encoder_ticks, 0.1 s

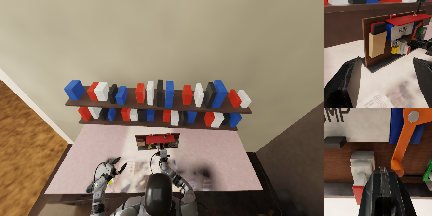R joints -42 -11 44 4 35 9 -46, 397 5 80, 98 16 -10, 16 -99 -1, 0. L joints 35 55 52 -23 -67 12 -43, 235 264 179, 86 -51 -4, -51 -86 1, 59. Camera -69 12 1021, 70 1 -72, 4 -100 3
1575,1918,2548,2096,2449,2153,1526,0,2448,2669,2640,1789,1284,2189,1553,59

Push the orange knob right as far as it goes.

1578,1910,2538,2089,2452,2153,1522,0,2448,2669,2640,1789,1284,2189,1553,60
